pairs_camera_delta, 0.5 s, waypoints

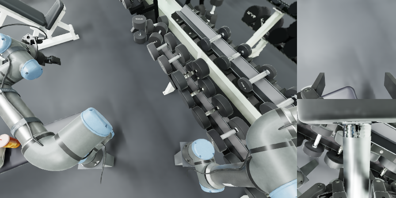R 796 126 440, 11 38 92, 82 50 -30, 33. L -568 -208 848, -1 1 100, 100 -6 1, 87. Camera 1574, 0 -47 -88

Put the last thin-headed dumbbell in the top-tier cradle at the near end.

R: position x=-1 y=-1 z=+1 rotation rx=+0.4 ry=+0.8 rz=-0.4 grip=-33 | L: position x=+0 y=+0 z=+0 grip=+1
